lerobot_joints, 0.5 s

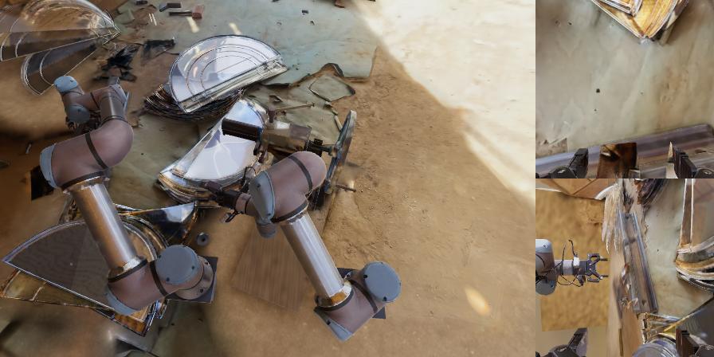R joints 130 -35 117 -247 -61 -97, 331 315 328, 33 92 -23, -8 -21 -97, 88. L joints 124 -31 51 -109 -90 -52, 620 875 268, 0 0 -100, -100 6 0, 85. Camera -185 34 1357, 50 2 -87, 8 -100 2
{"right_j1.pos": 130.1, "right_j2.pos": -34.7, "right_j3.pos": 117.0, "right_j4.pos": -247.2, "right_j5.pos": -61.2, "right_j6.pos": -96.6, "right_grip.pos": 100, "left_j1.pos": 123.6, "left_j2.pos": -31.4, "left_j3.pos": 50.8, "left_j4.pos": -108.9, "left_j5.pos": -90.1, "left_j6.pos": -52.4, "left_grip.pos": 97}

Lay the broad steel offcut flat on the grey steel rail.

{"done": true}
